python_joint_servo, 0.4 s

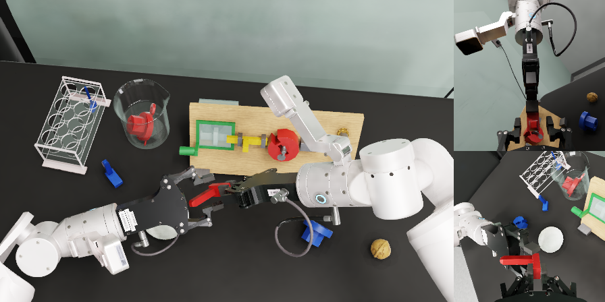R joints 69 35 -65 -79 88 59 15, 509 8 230, 13 77 -63, 69 -52 -50, 9. L joints -27 33 38 -78 -12 -35 -32, 505 39 213, 41 -91 9, -71 -38 -59, 37. Camera 192 -28 1007, 44 6 -90, 13 -99 0
right.servo_j([1.199, 0.609, -1.127, -1.374, 1.533, 1.034, 0.267])
right.gripper.move(0.009)
left.servo_j([-0.474, 0.569, 0.663, -1.354, -0.212, -0.613, -0.563])
left.gripper.move(0.037)

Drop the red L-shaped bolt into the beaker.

right.gripper.move(0.000)
left.servo_j([-0.494, 0.546, 0.672, -1.336, -0.207, -0.607, -0.568])
left.gripper.move(0.005)
